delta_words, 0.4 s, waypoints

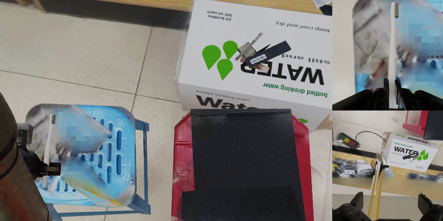R 360 413 224, 1 87 50, -100 1 1, 88. L -370 981 173, 0 99 12, 100 0 -3, 11. Camera 1285, -8 95 30, 100 9 0

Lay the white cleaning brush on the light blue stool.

L down 11 tipaway 0 close 11
